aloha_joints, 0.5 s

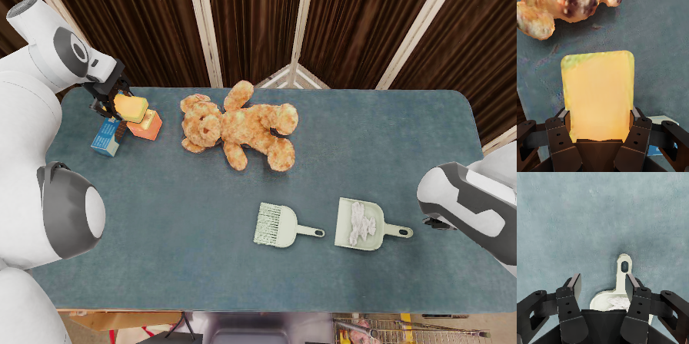R joints -11 4 -10 -141 3 144 28, 448 -423 128, 0 2 -100, -99 12 0, 52. L joints 9 46 12 -75 -22 113 89, 700 420 119, -3 -23 -97, -96 27 -3, 58. Camera 228 -1 863, 37 2 -93, 7 -100 0
[0.151, 0.803, 0.211, -1.307, -0.388, 1.969, 1.545, 0.68, -0.194, 0.069, -0.180, -2.456, 0.053, 2.515, 0.488, 0.61]

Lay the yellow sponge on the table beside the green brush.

[0.148, 0.796, 0.220, -1.282, -0.375, 1.920, 1.529, 0.21, -0.194, 0.069, -0.180, -2.456, 0.053, 2.515, 0.488, 0.61]
